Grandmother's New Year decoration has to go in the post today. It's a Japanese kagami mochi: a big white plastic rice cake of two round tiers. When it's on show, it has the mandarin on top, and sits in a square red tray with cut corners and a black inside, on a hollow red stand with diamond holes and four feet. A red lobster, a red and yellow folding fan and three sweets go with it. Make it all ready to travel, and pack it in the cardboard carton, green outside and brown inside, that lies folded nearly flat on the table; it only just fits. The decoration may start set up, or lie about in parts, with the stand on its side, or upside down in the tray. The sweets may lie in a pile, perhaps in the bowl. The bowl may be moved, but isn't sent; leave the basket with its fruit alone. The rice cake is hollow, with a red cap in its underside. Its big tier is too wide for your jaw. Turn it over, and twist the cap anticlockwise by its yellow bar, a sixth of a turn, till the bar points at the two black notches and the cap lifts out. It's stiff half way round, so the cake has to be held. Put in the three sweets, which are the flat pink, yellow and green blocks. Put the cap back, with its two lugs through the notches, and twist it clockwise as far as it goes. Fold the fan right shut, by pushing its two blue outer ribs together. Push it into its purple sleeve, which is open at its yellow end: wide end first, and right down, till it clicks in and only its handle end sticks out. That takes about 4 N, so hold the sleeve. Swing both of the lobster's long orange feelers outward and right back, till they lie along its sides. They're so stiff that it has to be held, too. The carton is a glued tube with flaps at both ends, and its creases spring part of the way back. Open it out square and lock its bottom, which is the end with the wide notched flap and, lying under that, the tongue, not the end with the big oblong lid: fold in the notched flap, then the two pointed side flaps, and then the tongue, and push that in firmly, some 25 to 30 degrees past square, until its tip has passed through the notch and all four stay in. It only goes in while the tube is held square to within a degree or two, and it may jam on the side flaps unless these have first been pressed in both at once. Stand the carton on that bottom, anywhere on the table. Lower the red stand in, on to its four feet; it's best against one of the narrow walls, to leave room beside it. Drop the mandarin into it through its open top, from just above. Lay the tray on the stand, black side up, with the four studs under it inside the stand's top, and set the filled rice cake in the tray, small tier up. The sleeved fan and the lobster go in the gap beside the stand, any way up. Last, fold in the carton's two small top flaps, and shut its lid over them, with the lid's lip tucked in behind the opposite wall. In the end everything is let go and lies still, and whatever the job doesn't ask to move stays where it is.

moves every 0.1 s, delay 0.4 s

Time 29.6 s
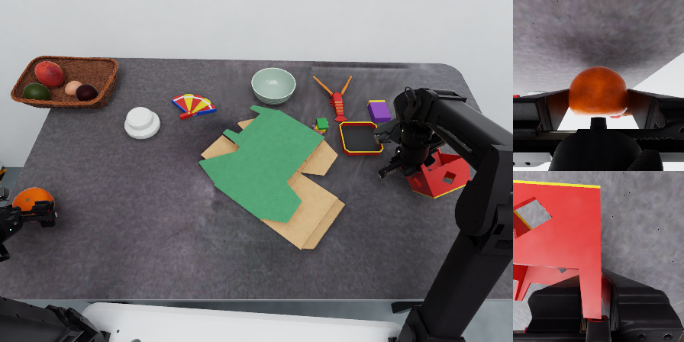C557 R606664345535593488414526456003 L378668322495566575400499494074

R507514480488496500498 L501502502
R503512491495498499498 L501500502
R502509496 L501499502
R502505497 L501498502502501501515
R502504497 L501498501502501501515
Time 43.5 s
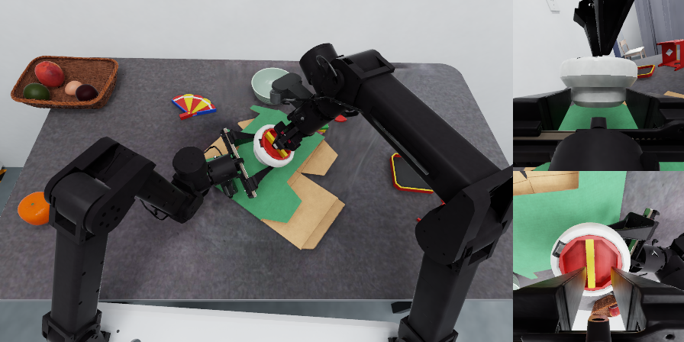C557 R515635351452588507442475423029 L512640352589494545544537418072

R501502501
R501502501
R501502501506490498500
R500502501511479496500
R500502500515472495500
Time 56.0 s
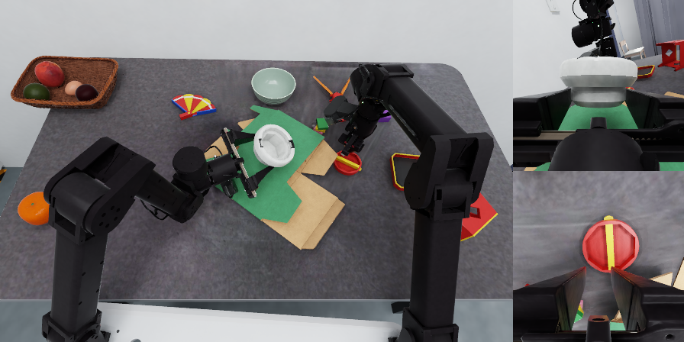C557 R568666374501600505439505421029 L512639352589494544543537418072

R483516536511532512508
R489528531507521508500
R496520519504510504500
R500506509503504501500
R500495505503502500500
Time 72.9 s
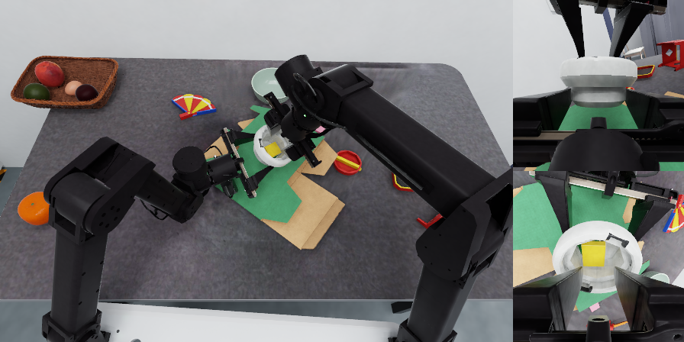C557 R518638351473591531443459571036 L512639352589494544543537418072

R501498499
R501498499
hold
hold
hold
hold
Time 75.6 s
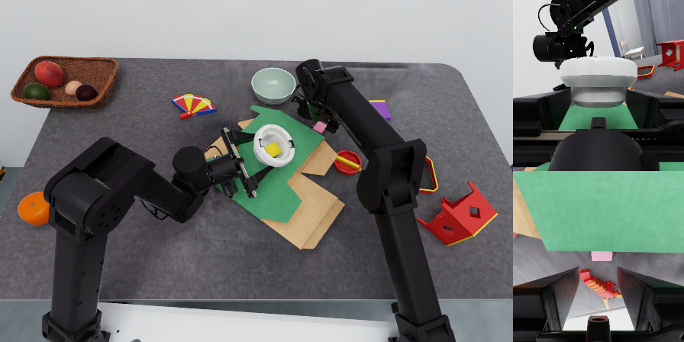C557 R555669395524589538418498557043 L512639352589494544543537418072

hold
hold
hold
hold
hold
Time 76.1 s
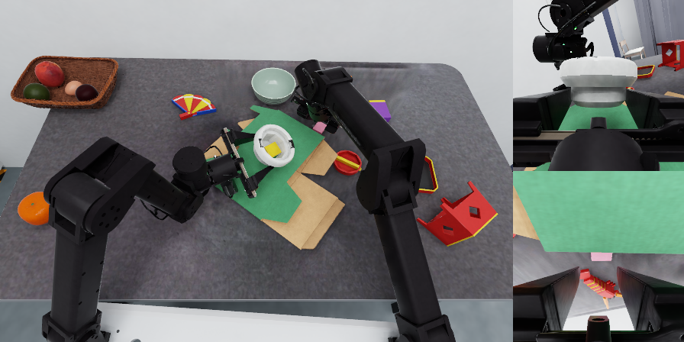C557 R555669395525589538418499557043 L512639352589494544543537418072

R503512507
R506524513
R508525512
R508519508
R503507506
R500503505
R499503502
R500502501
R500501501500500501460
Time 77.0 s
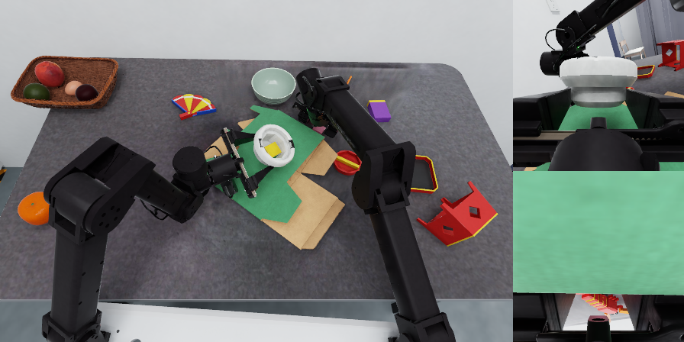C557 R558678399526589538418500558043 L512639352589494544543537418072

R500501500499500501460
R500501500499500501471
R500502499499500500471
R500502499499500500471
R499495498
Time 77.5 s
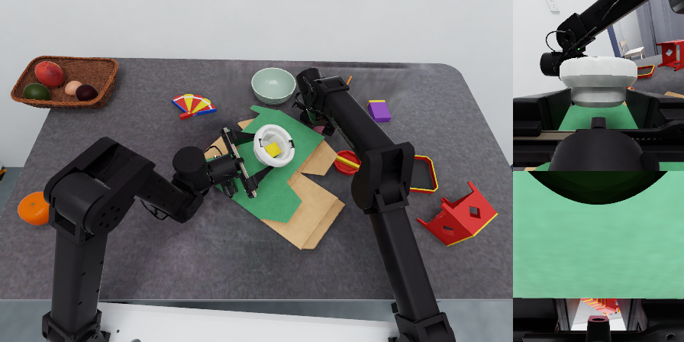C557 R558679400526588539418499558030 L512639352589494544543537418072

R498490496
R495474491501501502490
R492459486502503504490
R488442479505511513490
R487439470506518520490
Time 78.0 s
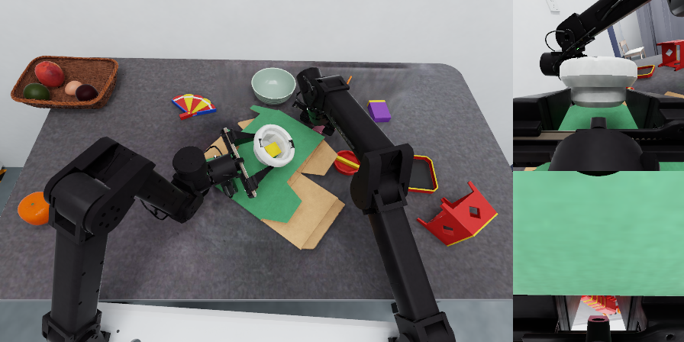C557 R558678399526589537418500557030 L512639352589494544543537418072

R480443455505525529490
R474445445505530535490
R462451441504524533490
R451456441502515528490
R448464448501503516490
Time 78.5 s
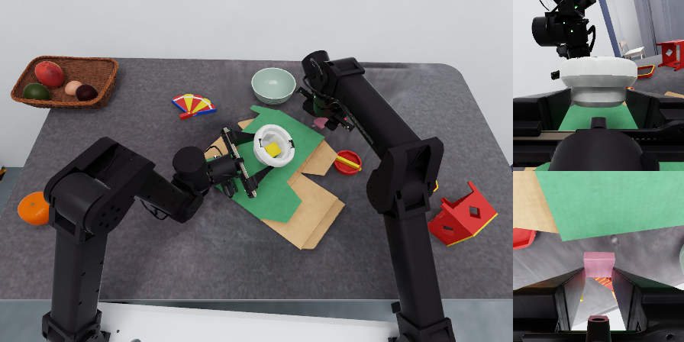C557 R554659388516592536429485569030 L512639352589494544543537418072

R451469455501495507490
R458478465502489499490
R463484472503486495490
R481490487503492495490
R495493497502497497490
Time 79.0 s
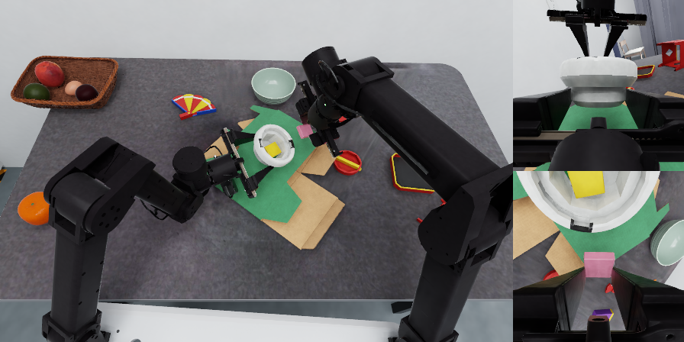C557 R534640360488592538458461582030 L512639352589494544543537418072

R504496502
R503496502
R502496501
R502496501
R501497501
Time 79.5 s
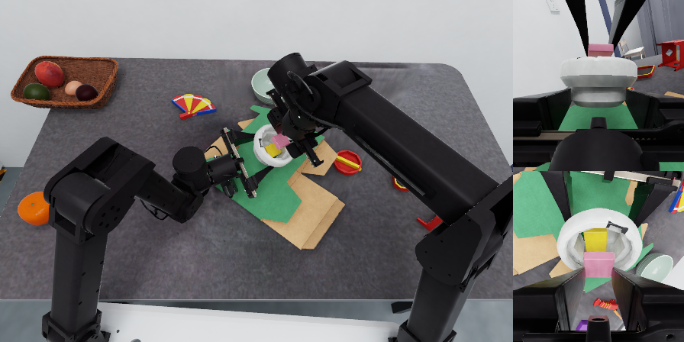C557 R521635351486592537446462575030 L512639352589494544543537418072

R501497500
R500497500
R500498500
hold
hold
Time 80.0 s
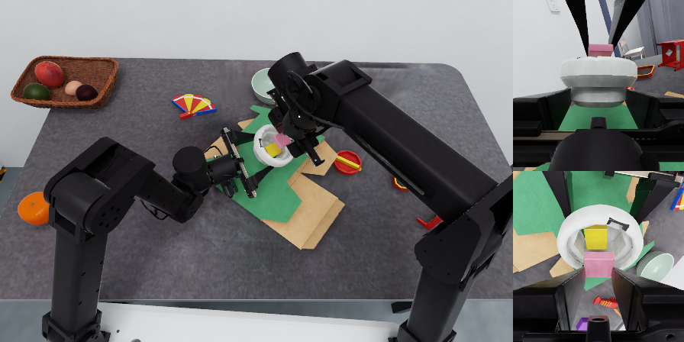C557 R522635351487592537446462575029 L512639352589494544543537418072

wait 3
R496506501
R493512502
R490517503
R489521504
R491519504
R492515503
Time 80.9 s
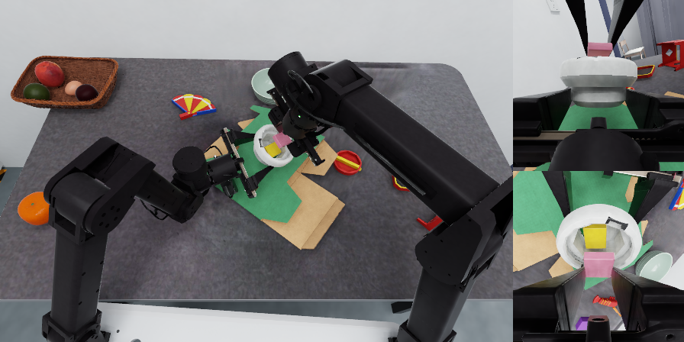C557 R522635352487592538446461574029 L512639352589494544543537418072

R496509503501501500514
R498505502501501500507
R499504501500501500505
R500503501
R500503501
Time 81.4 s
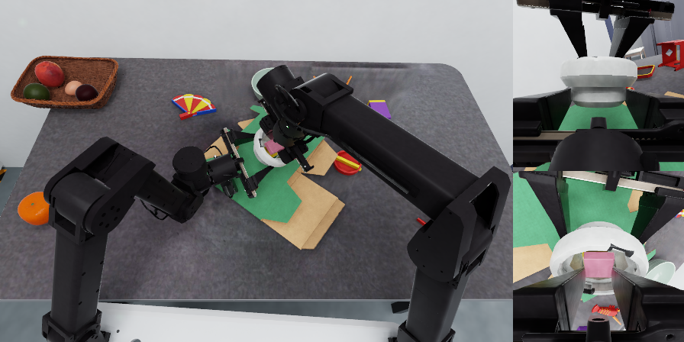C557 R518642352487592538445461574030 L512639352589494544543537418072

R499503501
R499502501
R502494498
R505486496
R507480494
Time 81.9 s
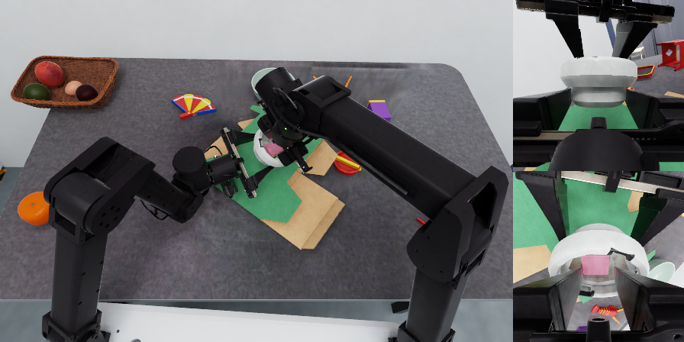C557 R518642352487591539445461574037 L512639352589494544543537418072

R508477494
R506485495
R504494497
R502499498
hold
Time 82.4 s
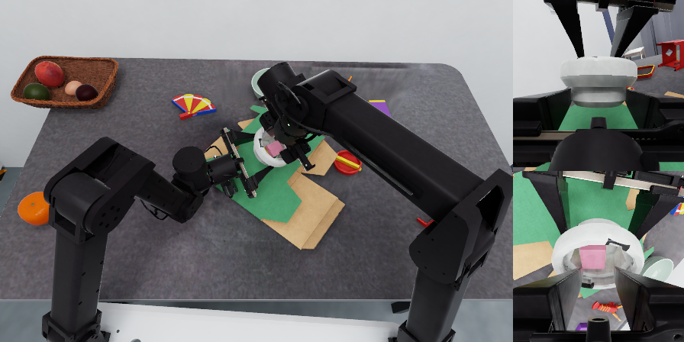C557 R519638352487591539446461574037 L512639352589494544543537418072

hold
hold
hold
hold
hold
R506488498499493497500
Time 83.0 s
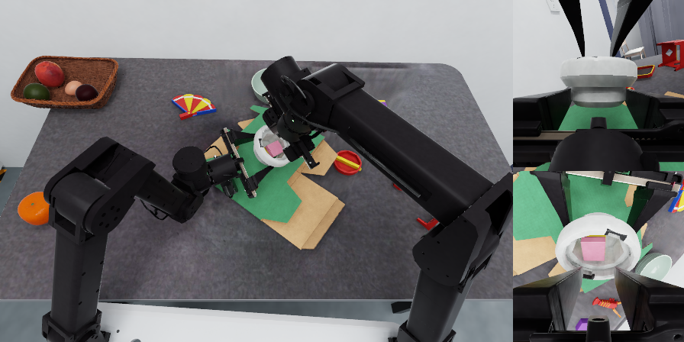C557 R520636351488591539446461575037 L512639352589494544543537418072

R513477497499486492500
R522485503498477486500
R527501507496470482500
R533515512494462479500
R535518515493456479500
R539524518492450480500
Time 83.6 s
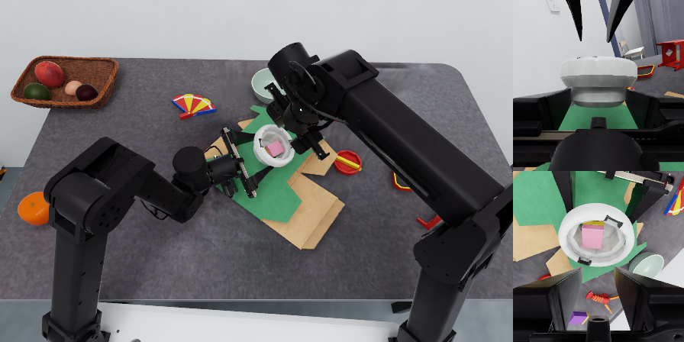C557 R523628351487592538436463567037 L512639352589494544543537418072

R542529519491446480500
R545534519490443483494
R545537518489442486494
R544540515489444490500
R541542512489447493500
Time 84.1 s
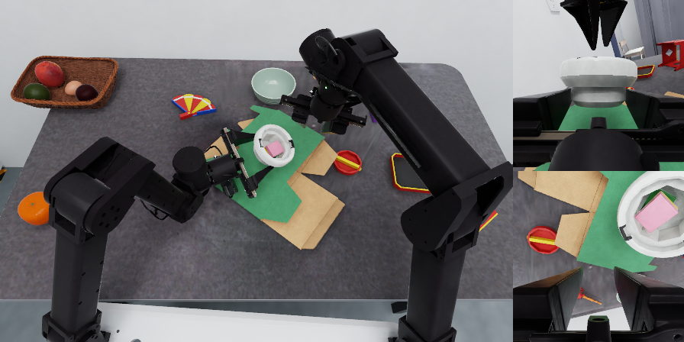C557 R540634360496597523402492516037 L512639352589494544543537418072

R535545509490453497500
R531548507492458499500
R520548503495469501500
R512547501497478502500
R502530502499488503500
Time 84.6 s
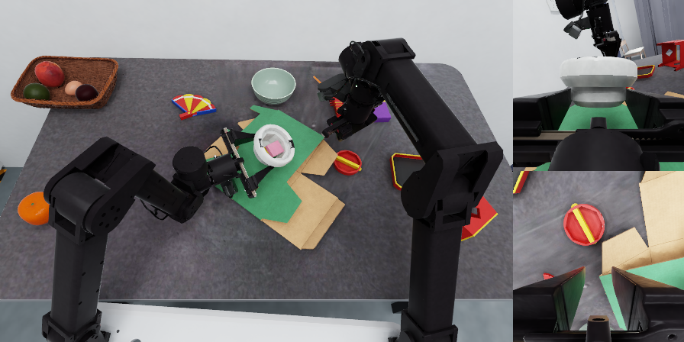C557 R561652368502600505422505438031 L512639352589494544543537418072

R496513503500494503500
R495503502
R496503500
R496503500
R496503500
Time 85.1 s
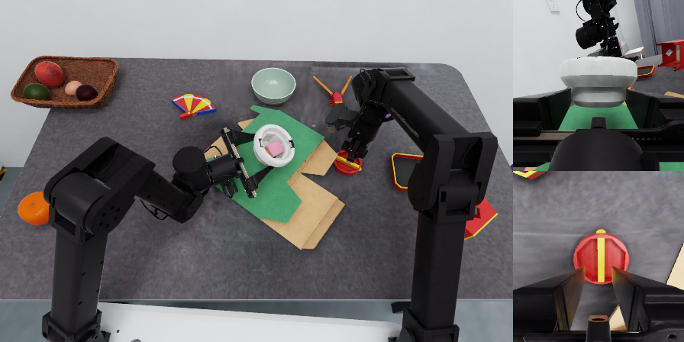C557 R570670369502600498450500413031 L512639352589494544543537418072

R497503500
R498502499
hold
hold
hold
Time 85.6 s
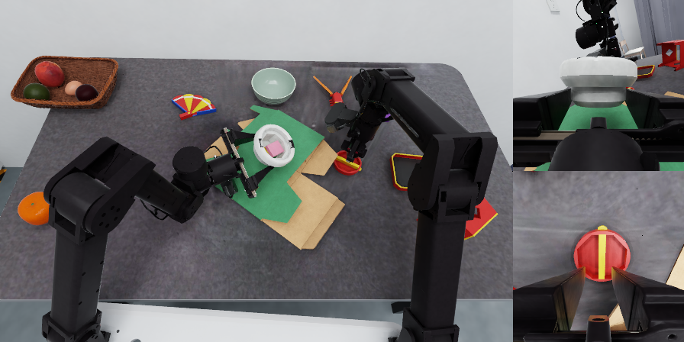C557 R569670369500600499451499413031 L512639352589494544543537418072

R500511499
R501522499
R501521500
R500515502
R500509502
R500507501
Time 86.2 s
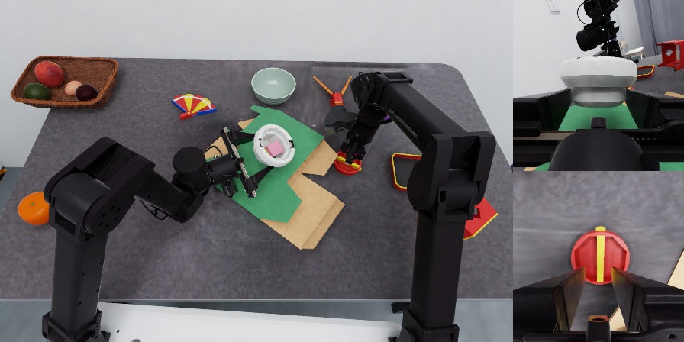C557 R569673368500600498451498413031 L512639352589494544543537418072

R501504500
R501502500
R501501500500500500469
R501501500500500500469
R501501500499500500483
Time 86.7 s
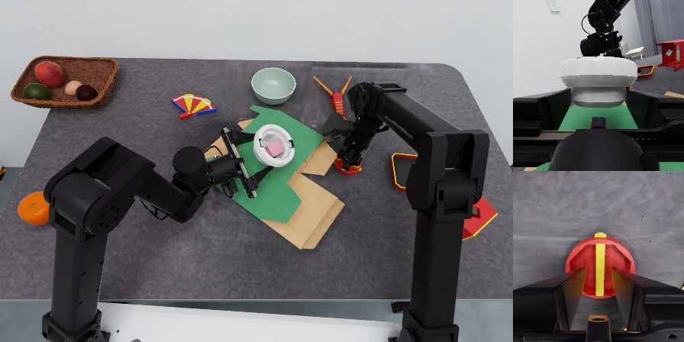C557 R569679368500600499451499413031 L512639352589494544543537418072

R501501500499500499492
R501501500500500499492
R501501500500500499492
R501495499
R501489499
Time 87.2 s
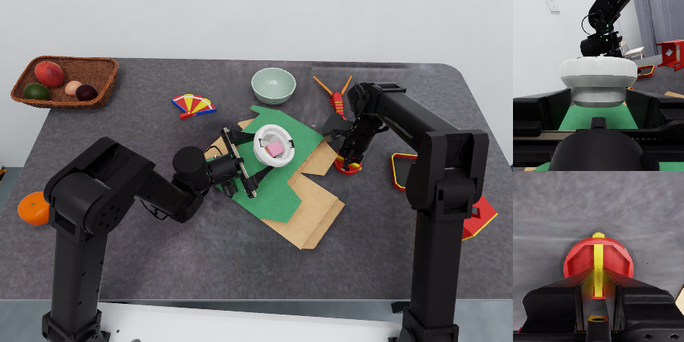C557 R569679368499600498451498413009 L512639352589494544543537418072

R508478497502496507492
R516469495504492516492
R496455496510484519492
R469448498515477518492
R435444496518471516492
R424442494519471514492
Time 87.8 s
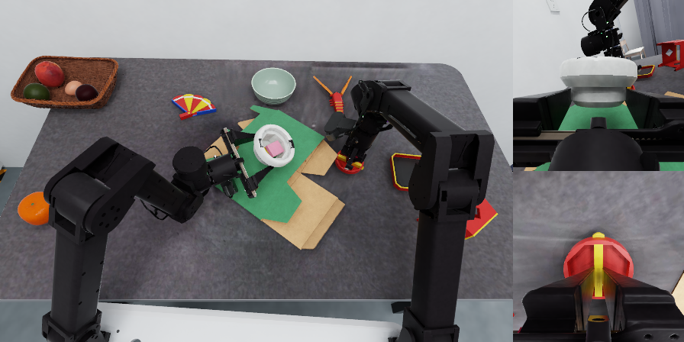C557 R571675368495600499454497411009 L512639352589494544543537418072

R424445487518473511492
R425447482517475509492
R433453478514479508492
R439458477513482507492
R449469479510486506492
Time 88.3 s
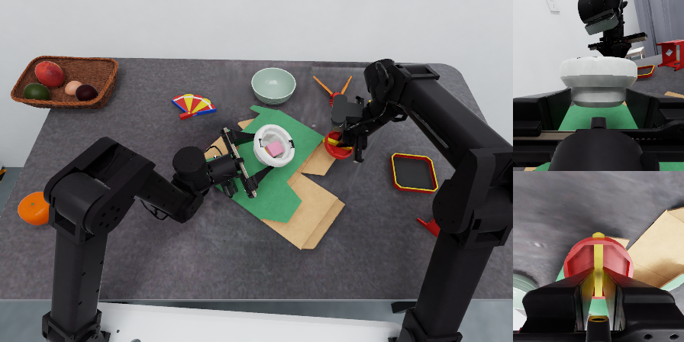C557 R551651364469594514488511401009 L512639352589494544543537418072

R454477481508488505492
R473487490505494504492
R489492497503498503492
R499493501
R499493501
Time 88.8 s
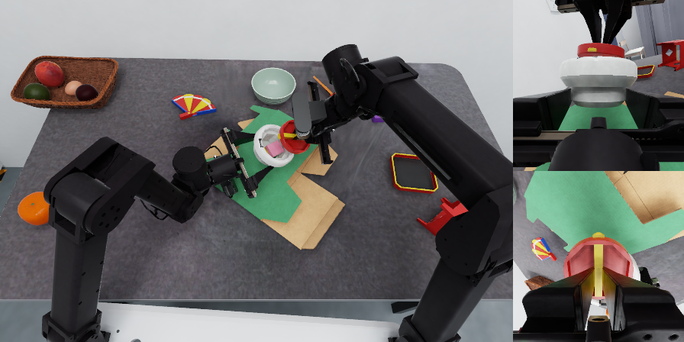C557 R521633354455587520516530406009 L512639352589494544543537418072

R498493500
R498493500
R498494500
R498497500
R499498500
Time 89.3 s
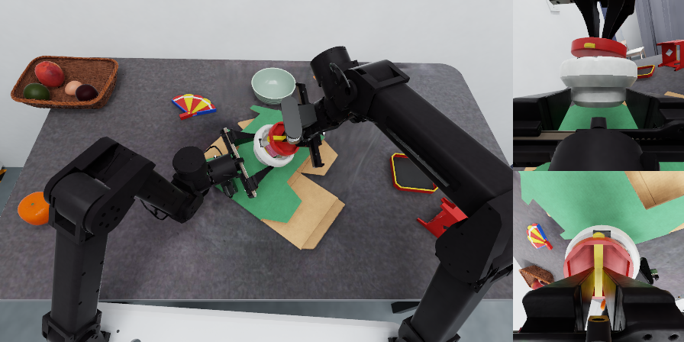C557 R517632352453586520519532407009 L512639352589494544543537418072

R499498500
hold
R497502502505503501492
R494506503510505502492
R494507504510505502492
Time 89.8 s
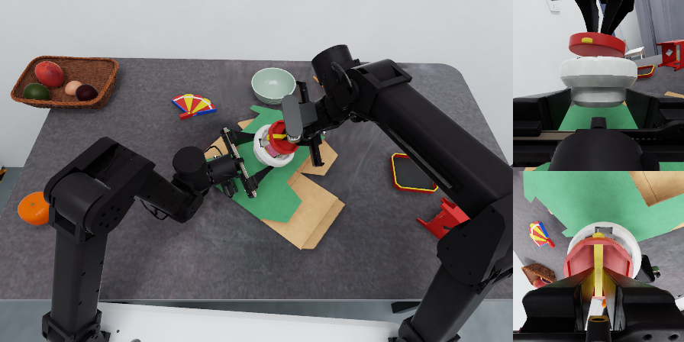C557 R517631352452585521519533408009 L512639352589494544543537418072

R495506506508504502492
R499505503505503501492
R501504498502502500492
R502503495
R503503494499500498492
R502504496495498496492
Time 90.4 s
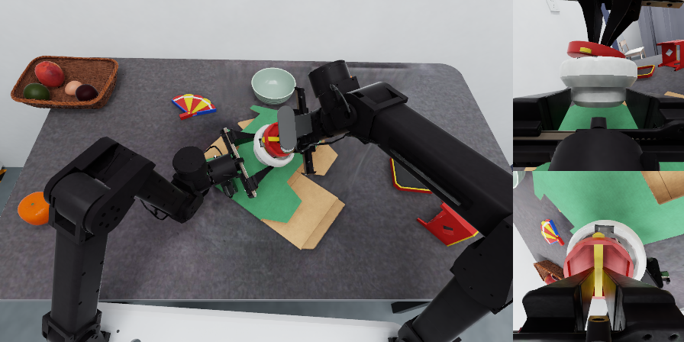C557 R514633352451581532513543411009 L512639352589494544543537418072

R501506496491496495492
R499509496487494494492
R500511497485493494492
R500510496487493495492
R500510495489494495492
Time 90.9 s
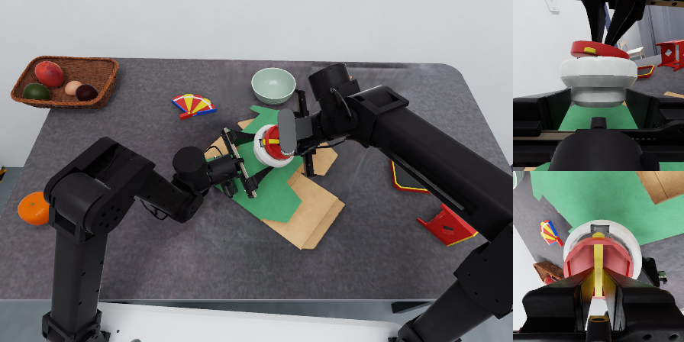C557 R514633351451582531514542410009 L512639352590494544543537418072

R500508497495493496492
R499506498500491497492
R499505500497500500492
R498505501492510501492
R498506500495506500492
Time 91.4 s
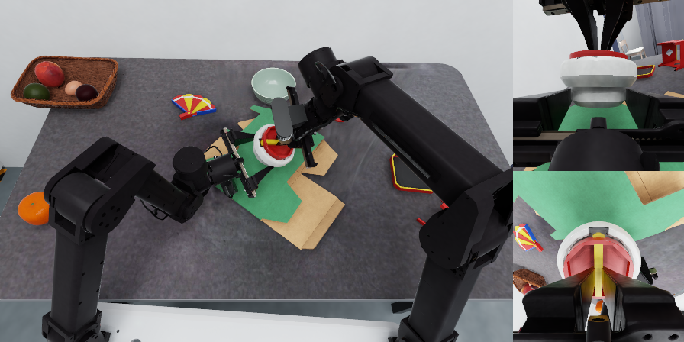C557 R514636351455589513523525406009 L512640352589494545543537418072

R499506500500498499492
R499506500502496499492
R498507500501497499492
R499505500
R500504500
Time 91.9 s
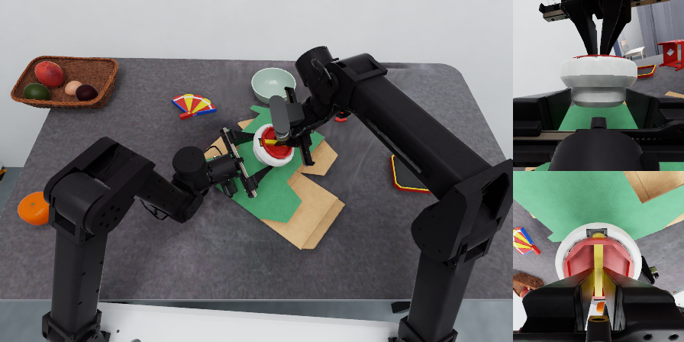C557 R513637352456589511521522405009 L511639352589494545544537418072

R500504500
R499504500
R499504500
R500504500
R500503500
R500503500
R500502500
hold
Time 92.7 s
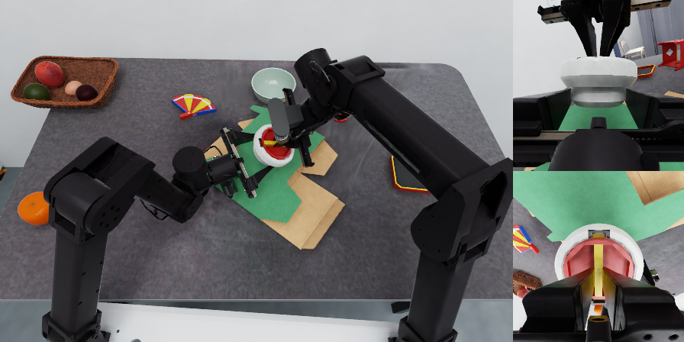C557 R513638352456589511523523405009 L512640352589494545544537418072

hold
R500503500498502500492 L501494499502501499490
R500505499496505500492 L502490498503501498490
R500504499490516502492 L502490498503501498490
R500503499485526503492 L502490497503501498490
R500503499481533504492 L502491498503501498490
R500501500480537505491 L501489499505500498490
R499500501479539506490 L500491500505499499490
